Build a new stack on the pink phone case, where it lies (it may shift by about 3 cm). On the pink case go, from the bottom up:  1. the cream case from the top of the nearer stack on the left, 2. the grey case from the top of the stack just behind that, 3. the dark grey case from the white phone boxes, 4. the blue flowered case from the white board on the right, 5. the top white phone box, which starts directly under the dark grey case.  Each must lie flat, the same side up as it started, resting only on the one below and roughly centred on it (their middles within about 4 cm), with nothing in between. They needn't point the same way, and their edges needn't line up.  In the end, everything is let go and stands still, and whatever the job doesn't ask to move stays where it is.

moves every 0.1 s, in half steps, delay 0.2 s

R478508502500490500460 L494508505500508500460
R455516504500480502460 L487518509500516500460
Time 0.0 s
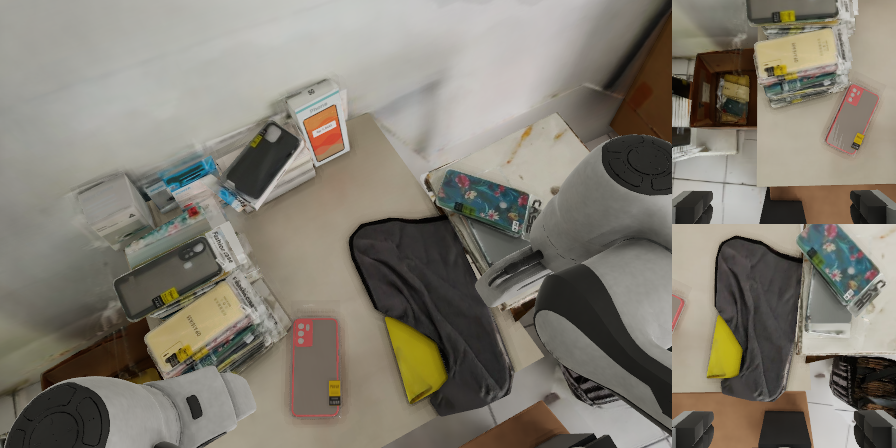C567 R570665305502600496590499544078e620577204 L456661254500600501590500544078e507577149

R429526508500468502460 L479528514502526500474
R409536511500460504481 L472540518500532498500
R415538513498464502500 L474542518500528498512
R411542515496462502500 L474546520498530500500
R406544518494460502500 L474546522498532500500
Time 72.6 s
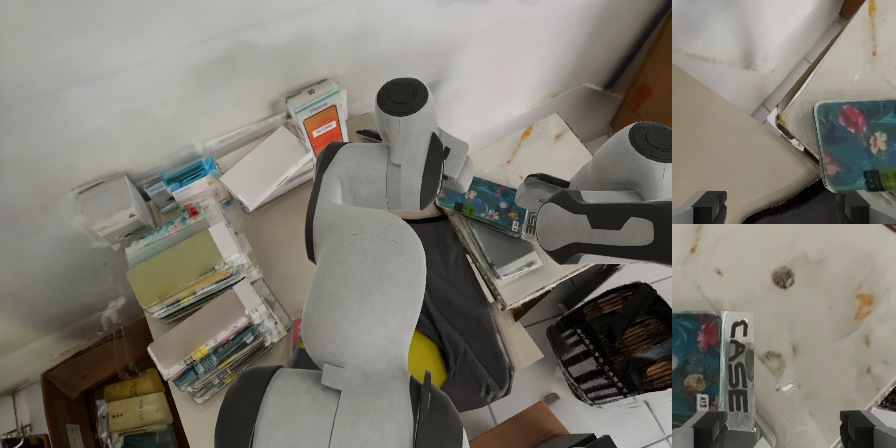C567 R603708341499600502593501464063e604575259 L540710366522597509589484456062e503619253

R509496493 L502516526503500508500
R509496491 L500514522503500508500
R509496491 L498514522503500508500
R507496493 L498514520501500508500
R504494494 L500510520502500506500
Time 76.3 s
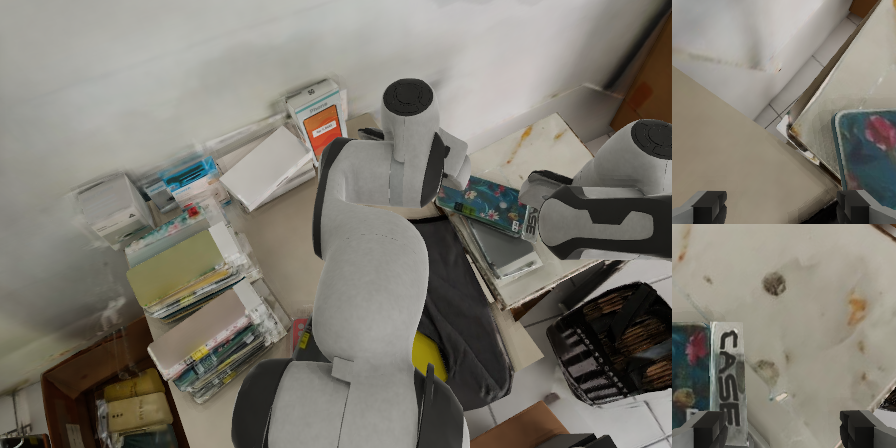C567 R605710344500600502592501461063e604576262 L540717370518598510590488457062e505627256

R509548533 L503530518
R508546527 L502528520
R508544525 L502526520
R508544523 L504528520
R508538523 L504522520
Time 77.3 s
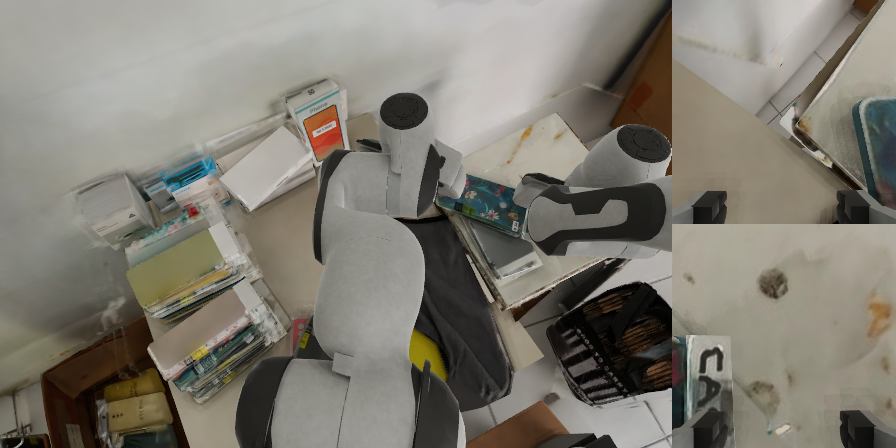C567 R605717346501600501592500461063e602580271 L539724370518598509590487458062e505630257

R508526523 L504510520
R508524521 L504510520
R505522512 L505508518
R502516506 L505504516
R498506500 L505498512
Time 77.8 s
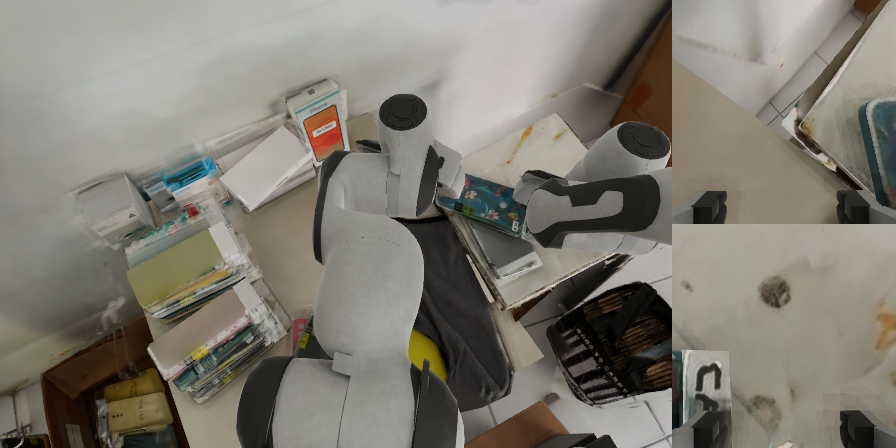C567 R607720349500600501592501461063e602581273 L539725371519598510590487458062e505632257

L505494506
R498492496 L504492502
R500490496 L502494498
R500490496 L498496496
R500490496 L496500494
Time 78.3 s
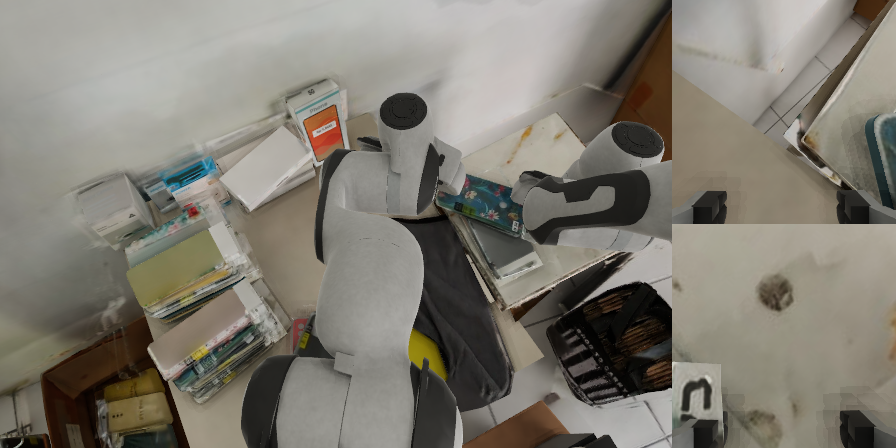C567 R606722349500600500592500462063e602583276 L540725373519597512590488457062e506635258

R500490496 L496500494
R500490496 L496500494
R500492494 L496500494
R500494494 L496500494
R501496492 L496500494
R501498490 L498498494
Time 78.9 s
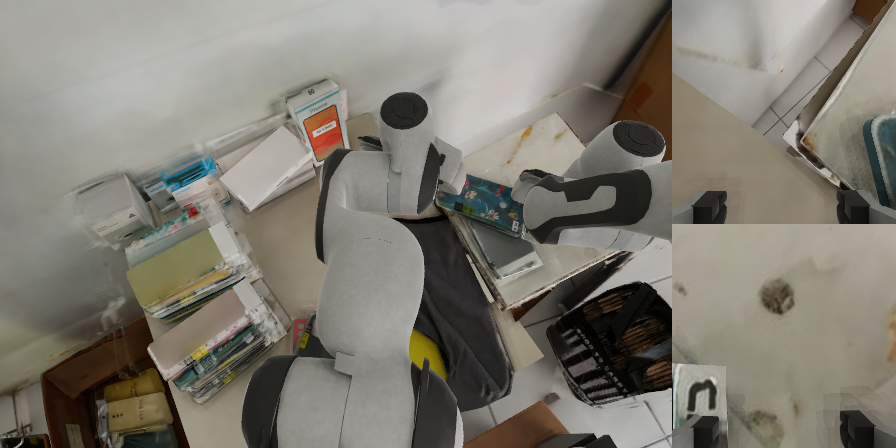C567 R606721350500600501592501462063e602583276 L540725373519597512589488457062e506635258

R501500490 L500498494
R501500492 L500498496
R500500496 L500496496
L500496496
L500496498
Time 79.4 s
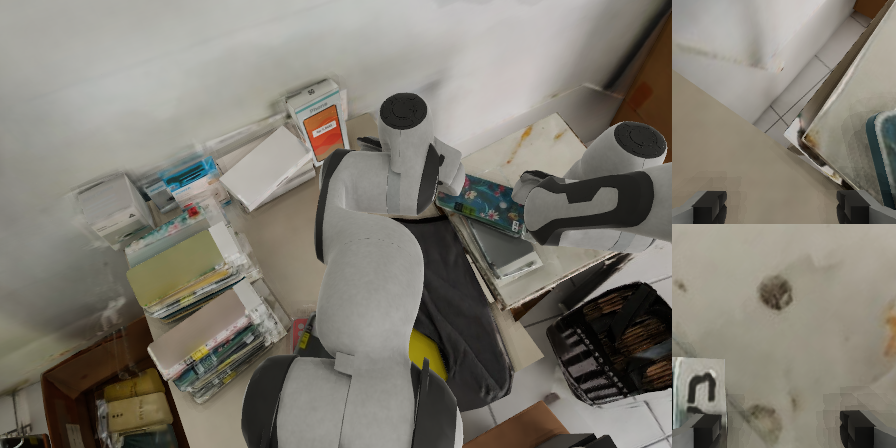C567 R606720348499600501592501462063e602582275 L540726373519598511589488457062e506635258

L500496498
hold
hold
hold
hold
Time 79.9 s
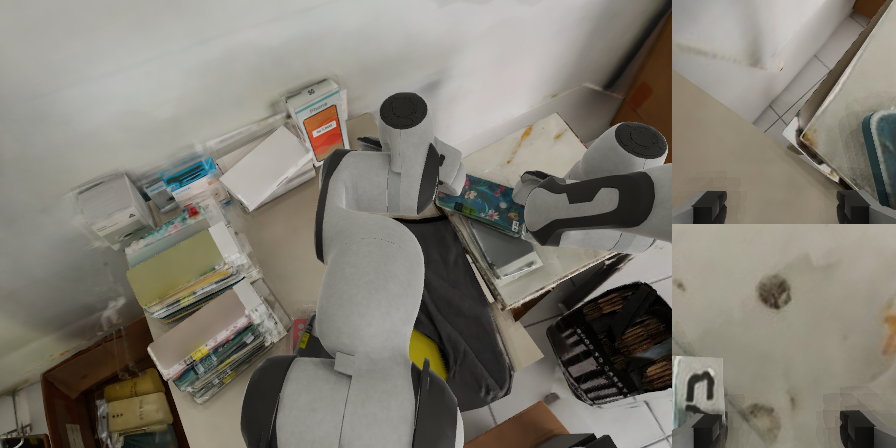C567 R606720348499600501592501462063e602582275 L540725372519598511589487457062e506634258

hold
R492502503 L506500498
R485504507 L514500495
R479504510 L521498492
R473504514 L527498490
R471504516 L529496490
R468506520 L527496490
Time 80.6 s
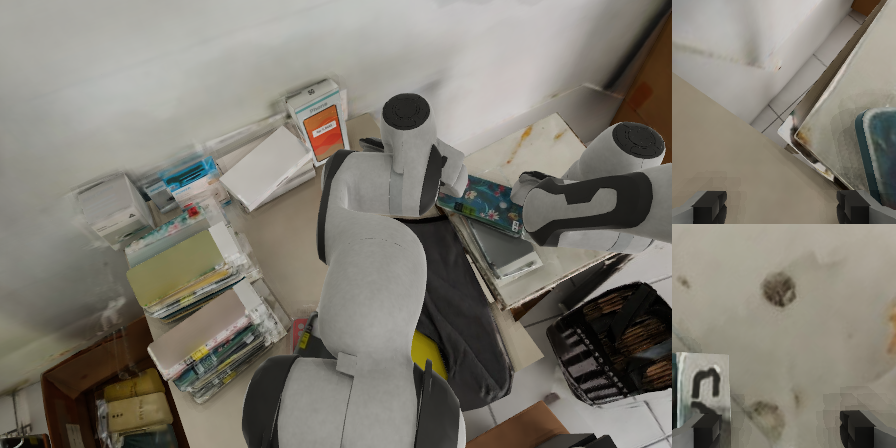C567 R605720348499600500593501463063e601582275 L542725371519598510589487456062e506633257

R466506523 L529496492
R460506527 L537498489
R462506527 L539498491
R464506527 L541498491
R466494527 L541486491500496496500
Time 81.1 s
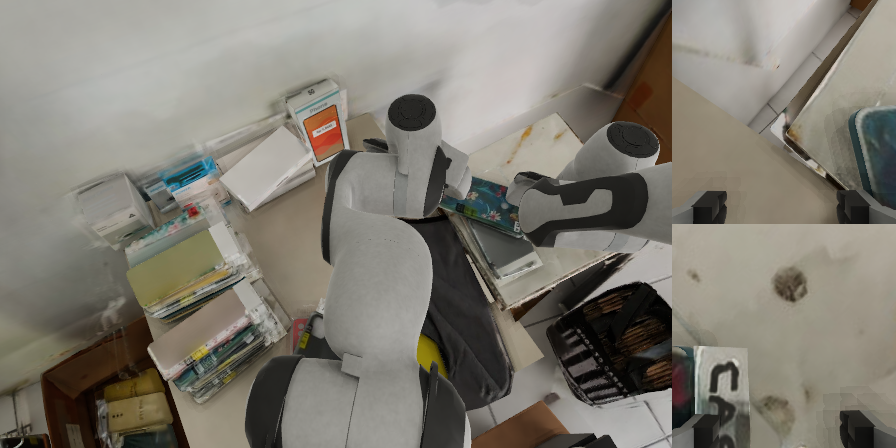C567 R603720348499600500593500463062e601582275 L542725370518598510589489456062e507632257

R466480525 L541474491500496494500
R466468525504504504500 L543464491497498490500
R464456523505504508500 L543456489495498486500
R464454521509504515500 L543458487492500479500
R464456519511502519500 L543462485490502475500
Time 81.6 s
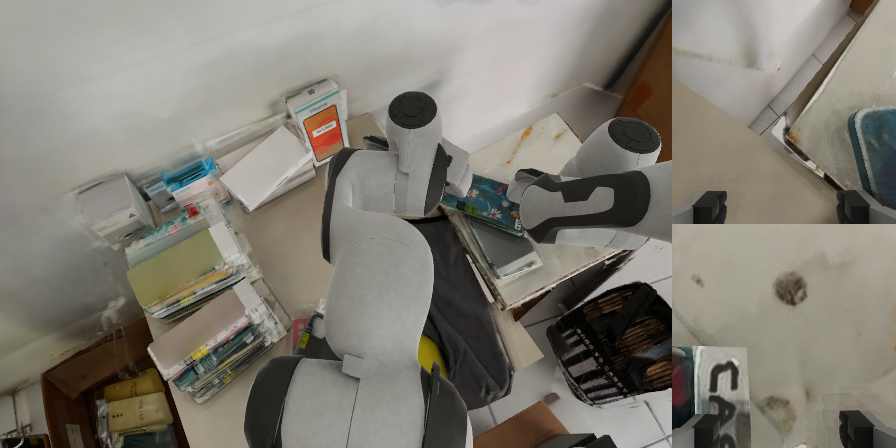C567 R604719349499600500593501463062e601581274 L542722371518598511589488456062e507631257

R467470515509500517500 L545474486490504479500
R465482511505498510500 L547486486493504483500
R465492507504498504500 L547492488495504488500
R465498505 L547496490497502490500
R465498505 L547496492497502490500
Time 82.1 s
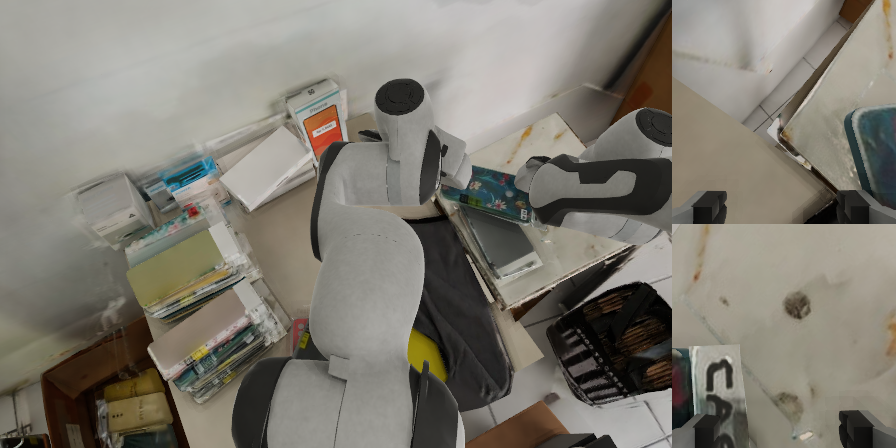C567 R603713351491600503592509461062e603579270 L542717370524597508588481457062e504628256

R465498507 L547496492497502490500
R465498507 L547496492497502490500
R465498507 L547496492497502490500
R450496496502492504500 L528494470497496490500
R435494485502488504500 L510492451499492490500
R418494475502482504500 L492488429499486492500
R410492469502480504500 L479484414499482492500
R414492469504480504500 L483480412498482494500
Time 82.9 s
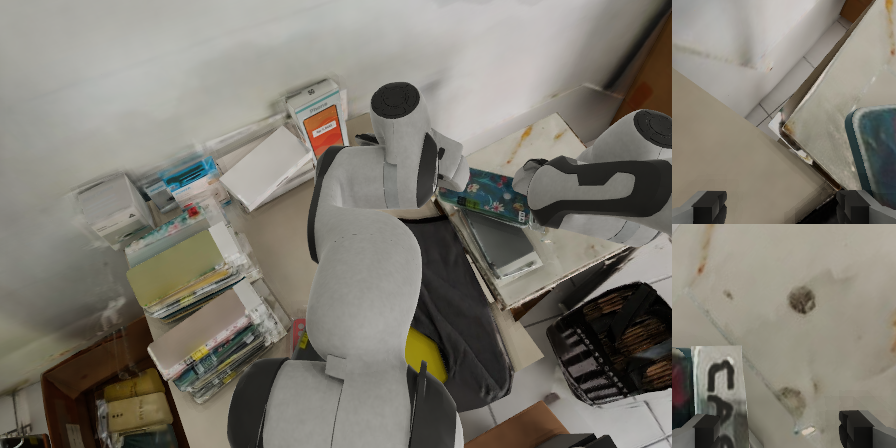C567 R601713350491600503593509464062e603579269 L540718368525597508589480459062e503626255

R414492469504480502500 L483478406498482494500
R416492467504480502500 L486480405500480496500
R420494471506482502500 L491482413500482496500
R418496471506482502500 L491486413500480496500
R414496469506480502500 L489486413500478496500
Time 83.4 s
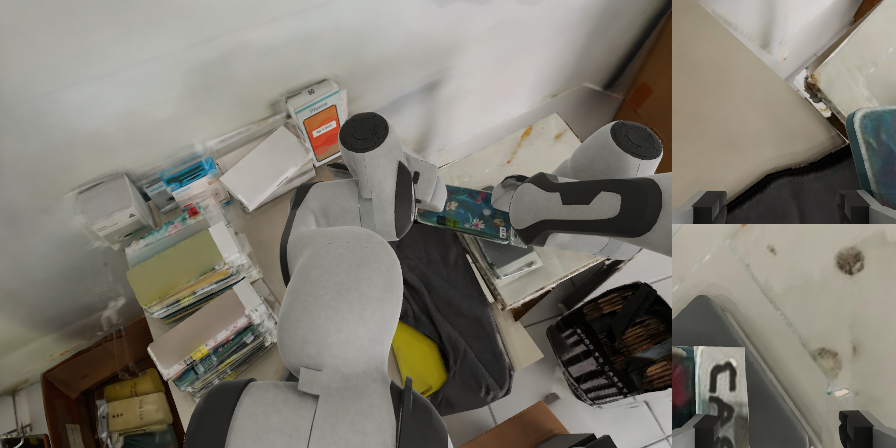C567 R590712342489599500597511477062e601577265 L527717354524596511593480469062e498610248

R418496471506482502500 L494486421500480496500
R414496471506482502500 L492486421500480496500
R412496469506480504500 L490484421502478496500
R416496471506482504500 L496484427502480496500
R414498467506480502500 L494484427502480498500
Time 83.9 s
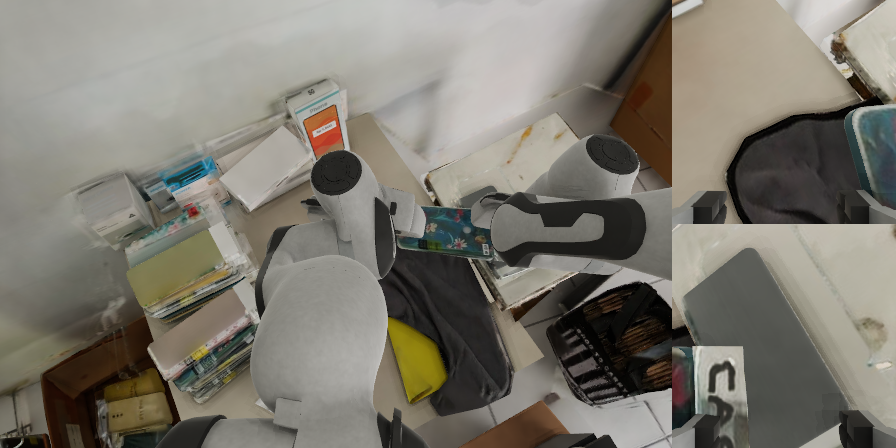C567 R581712337488599499599512488062e599576262 L516717340523597513596480481062e495599241

R413498465506480502500 L494484425502480498500
R416498467506482502500 L497484434502480498500
R413496465504480502500 L495484433502480498500
R411496465504480504500 L493482433504480498500
R414496467504482504500 L499482442504482496500
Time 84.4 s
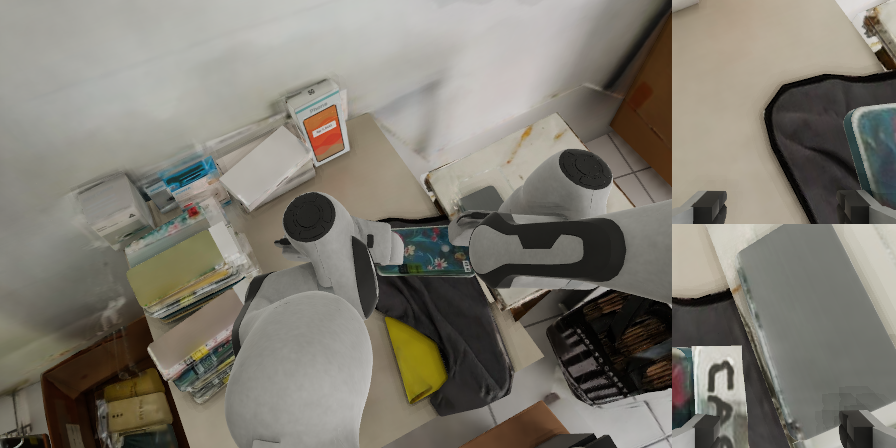C567 R571713331487599498599513500062e597575260 L506717326520597515598481493062e492591233

R411496463504480504500 L497482440504480496500
R409498461504480502500 L495480439504482496500
R415498461504480502500 L498480446504484498500
R411498459504480502500 L496480446506484498500
R409498457504480504500 L494478445506484498500
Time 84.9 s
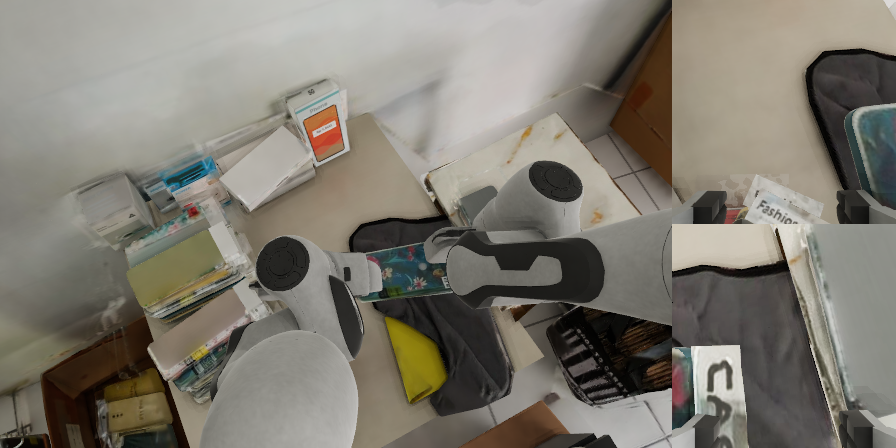C567 R559713325487599496598514512062e595575258 L496717311517597517598482507062e490585226

R413498459504480504500 L500480452506486498500
R409500457504480504500 L496478450506488498500
R407500454504480504500 L494478449506486498500
R411500457504480504500 L495478457506488498500
R407502454504480504500 L494480455506488500500
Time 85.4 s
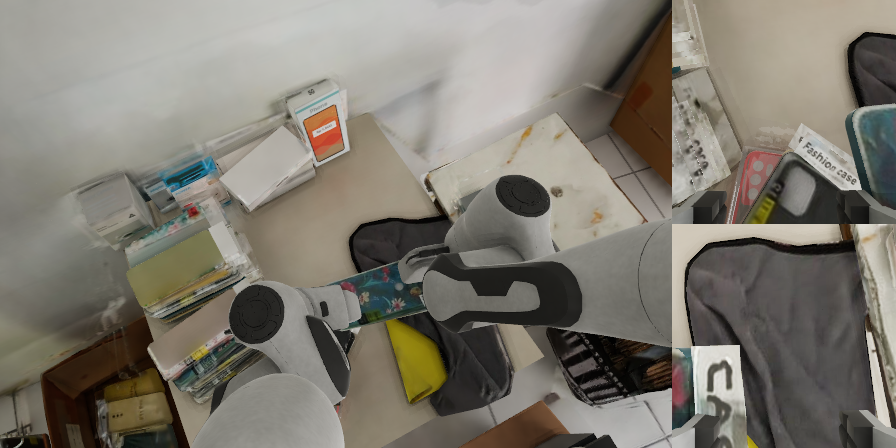C567 R548713318486599495596515524062e592575257 L487717297514597519596482520062e489581219

R403506454504478504500 L490480455506486500500
R407506458502480504500 L493482461506488500500
R403514456502480504500 L489486461506488500500
R399520458502480504500 L487492461506488500500
R403526464500482504500 L488494469506488500500
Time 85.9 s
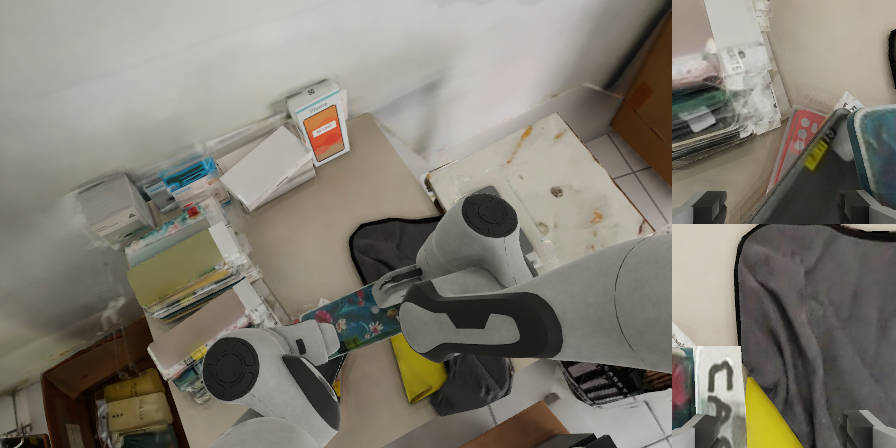C567 R537712310486599494592515536062e589575255 L479717283510597520593483532062e488578213

R400540466500482504500 L488504471506488500500
R404552470500484502500 L490510477506490500500
R408558474500484502500 L493514485506492498500
R419556479498488502500 L498514500506494498500
R431556486498494502500 L505522516504498498500e447522534
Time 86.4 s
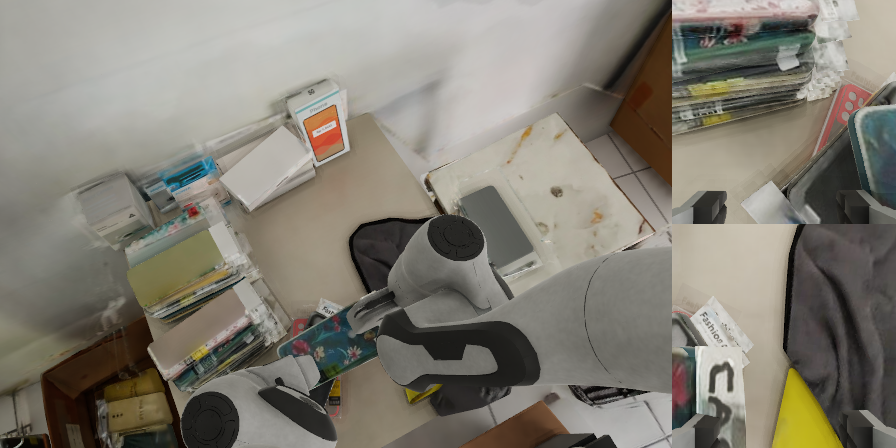C567 R527714304486599493587516546062e586576256 L472719270507598521590485542062e487577210

R441554491 L512528529e434532547
R448550494500498502500 L517532536504500494500
R452548494 L517532541504500494500
R454544496 L516530551507500493500
R456540498 L513528557507500493500
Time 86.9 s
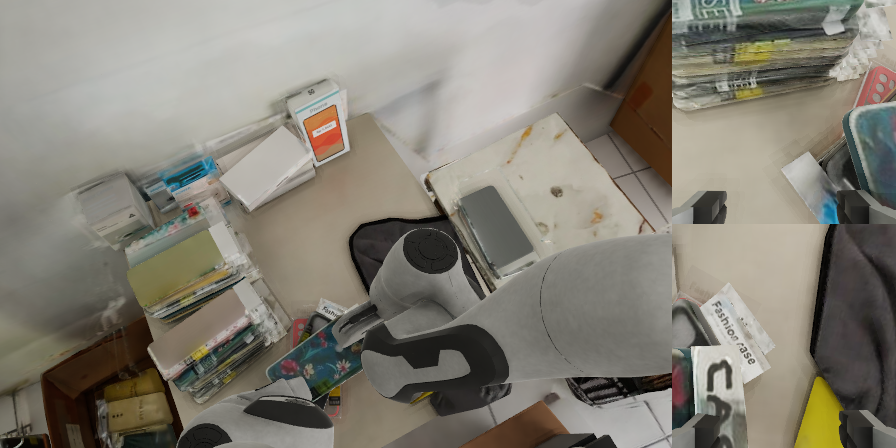C567 R522720301486599491584516551062e581580261 L470722263504598521589487545062e481578212

R458540499500502502500 L515526557509500493500e493532556
R458540497 L515524557508498495500e510526553
R460536499 L515518559510500495500
R464530499 L519510564508502497500
R466526501 L521508562508502495500
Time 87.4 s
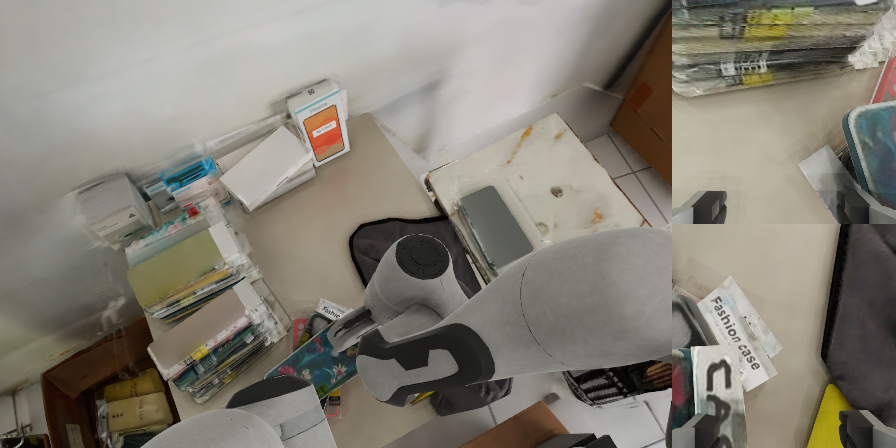C567 R520724300486599491584517552062e578582264 L469726261505598520587487547062e477582217

R466522499 L521508560509502493500
R464522497 L521508558509502493500
R466522497 L521508558508504495500
R468522495 L522506556506504495500
R469520491 L524506554506504495500
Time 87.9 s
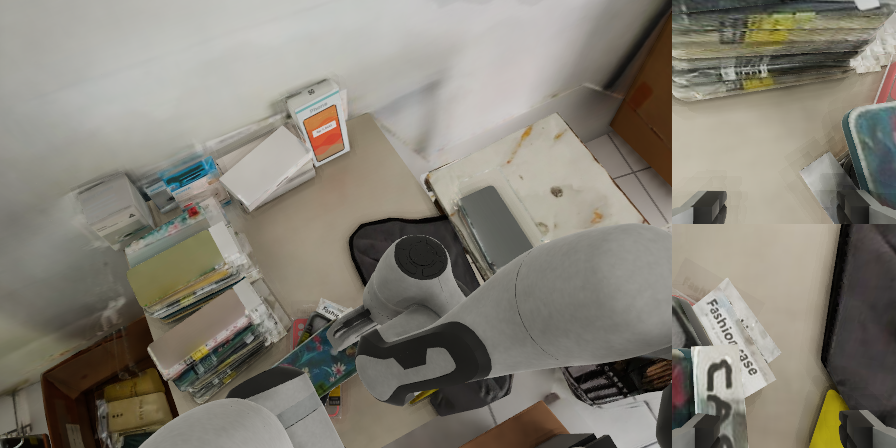C567 R519725301486599492584516552062e577583265 L468727262504598521587487547062e479582219

R471518492 L526504552506504495500
R469516489 L524502552506504495500
R469516489 L524502552506504495500
R469516489 L524502552506504495500
R467528489 L515504559506504495500
R465542489 L506508569506504495500
R469546491 L503514562506502495500
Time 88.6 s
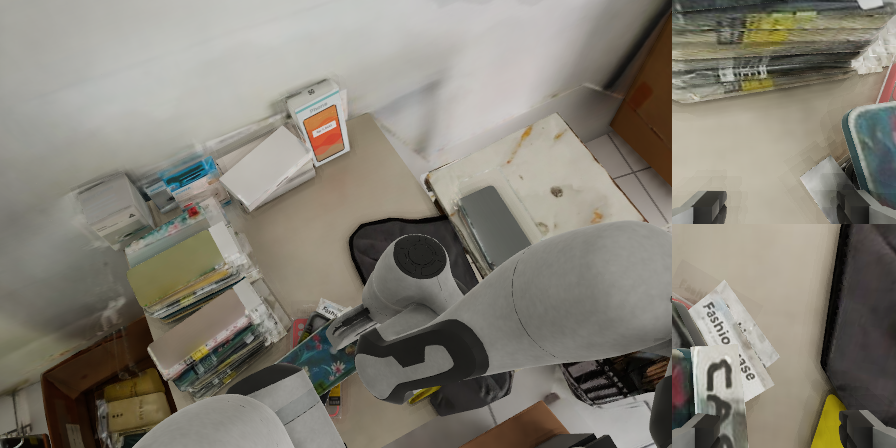C567 R519725302486599492584516552062e577584267 L468727263504598521588487546062e478583220

R473546492 L504518554504500494500
R484534495 L501516534502498496500
R496520502500500500500 L497514516
R506512504 L490508505502500500500
R515508509 L482506497
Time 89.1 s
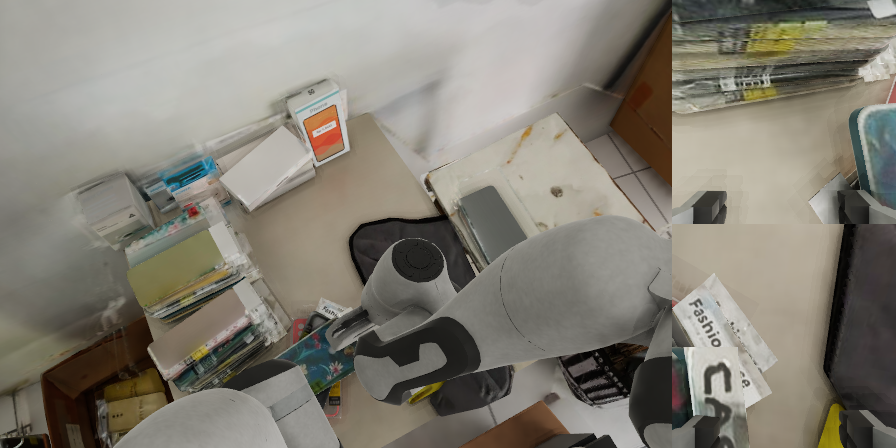C567 R519729302486599492584516552062e575586269 L466729264505598521587486547062e476584221

R521502514 L478496498
R529494516 L478486500
R527466518 L483454509502502500500
R521436514 L485424513
R505410541502498500460 L486398549502514502460e573432386
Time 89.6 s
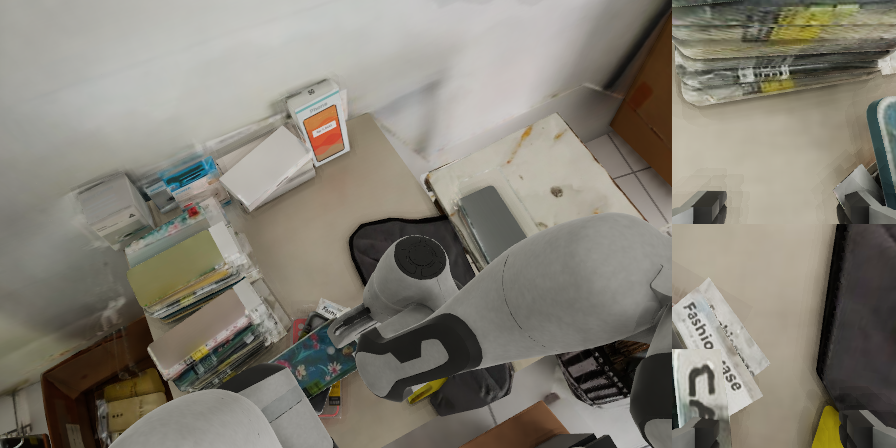C567 R520728304486599492584516551062e577584268 L463730262505598520588487546062e477583219

R493394568504496502460 L490378579502528506460e584432380
R482392597506496502474 L495366610500542506475e579440388
R487424581504498500495 L504384597498538506500e566452407
R487436591504498500512 L505382615495544508513e546466425
R485456587502496500500 L501396616495546510500e526478452
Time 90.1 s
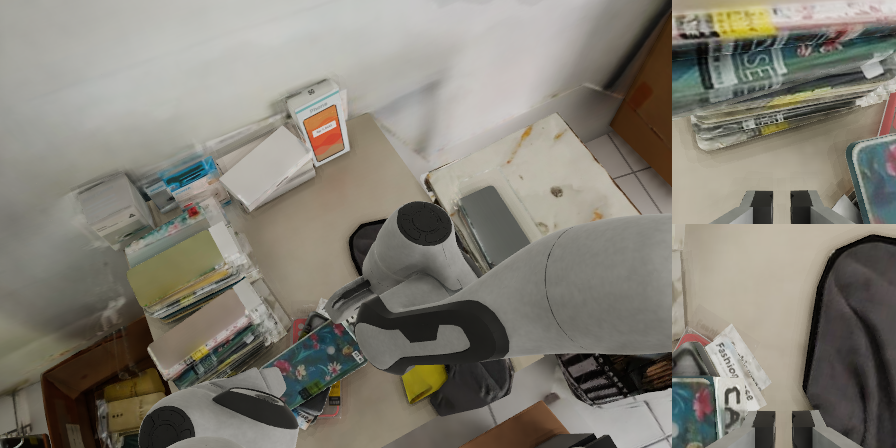C567 R518712314484599494583517553023e582580263 L459719271507598521592486536025e481578211

R483464591 L494412620497544510500
R480468595502496500500 L486428621499540508500
R486484573 L489458591500526506500
R484496575 L489476589500524506500
R480506579500496500500 L486488595498528506500
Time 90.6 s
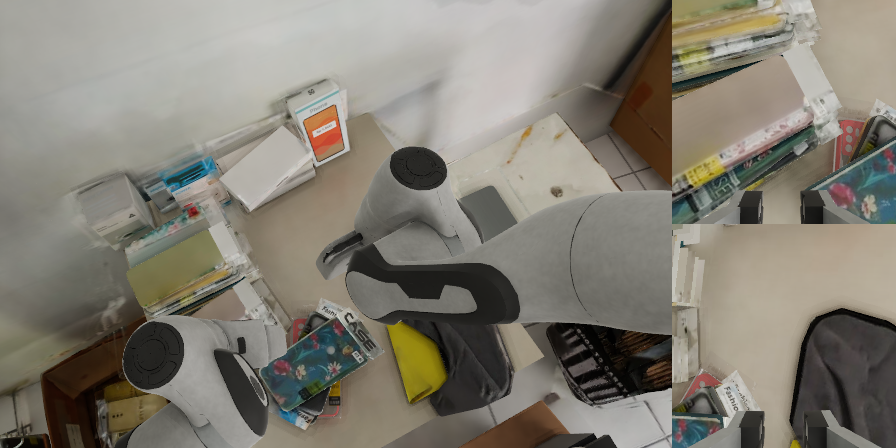C567 R514702328483598497583516554021e584580263 L460704288508598517599490511021e484575204

R477506590 L485492607498532506500
R474510600502496502500 L480496621498538506500
R473514608 L478500627500540506500
R473518606502496500500 L478504625500540506500
R473520606502496500500 L476508624499540508500
